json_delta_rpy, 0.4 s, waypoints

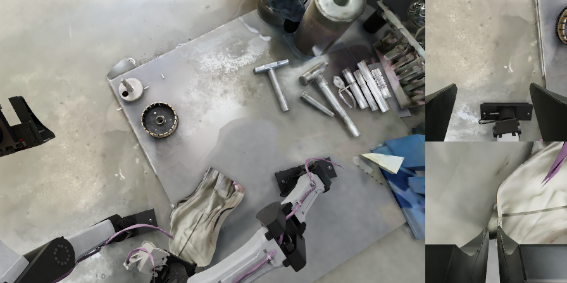R -133 152 110, 19 25 -95, 68 -73 -6, 9. L 281 378 308, 45 0 -89, 1 -100 0, 87. Camera 73 -3 784, 18 -5 -98, -27 -96 0

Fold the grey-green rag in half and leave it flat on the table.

{"right": {"position": {"x": 0.7, "y": -0.6, "z": -8.3}, "rotation": {"roll": -1.0, "pitch": -0.3, "yaw": 0.0}, "grip": 0.00}, "left": {"position": {"x": 0.1, "y": 0.0, "z": 0.1}}}
